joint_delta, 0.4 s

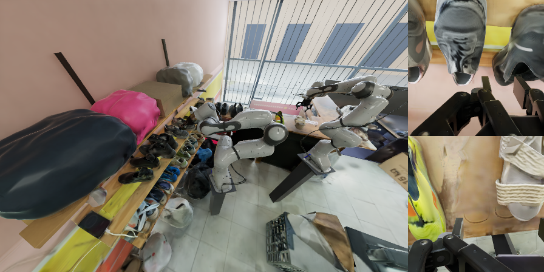R joints -79 18 60 -116 -19 124 -150, 537 -693 215, 0 0 -100, -65 -76 0, 89. L joints 65 -66 -37 -173 -29 155 -10, 293 749 360, 33 66 -68, -90 45 0, 36. Camera -481 698 968, 72 -13 -69, -18 -98 0

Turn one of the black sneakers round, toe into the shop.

R497500505500500498500500 L504507496504497502501501
